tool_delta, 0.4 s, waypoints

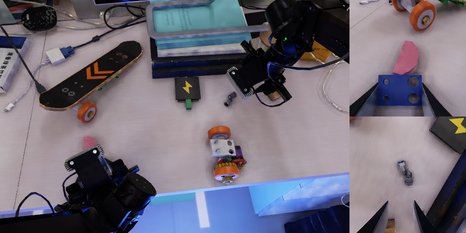R 186 550 399, -28 96 7, -53 -22 82, 31. L -182 594 201, -44 50 75, 86 1 50, 54. Camera 605, 0 87 49, 100 0 0

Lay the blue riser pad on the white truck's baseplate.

R506508495496504500499 L500500500500500500459
